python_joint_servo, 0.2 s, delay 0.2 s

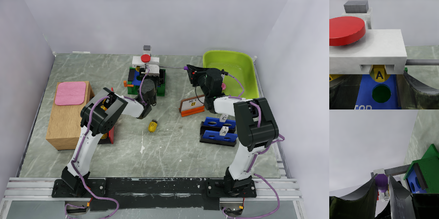R joints 15 105 52 40 3 93, 500 -149 180, 96 20 -21, -22 1 -98, 16. L joints -38 131 72 67 -35 4, 525 23 139, 99 -5 10, -5 -100 0, 55. Camera -178 0 946, 51 -3 -86, -1 -100 4
right.servo_j([0.257, 1.834, 0.913, 0.695, 0.044, 1.631])
right.gripper.move(0.016)
left.servo_j([-0.667, 2.293, 1.257, 1.164, -0.602, 0.074])
left.gripper.move(0.055)

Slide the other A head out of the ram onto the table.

right.gripper.move(0.009)
left.servo_j([-0.672, 2.289, 1.248, 1.158, -0.607, 0.076])
left.gripper.move(0.015)
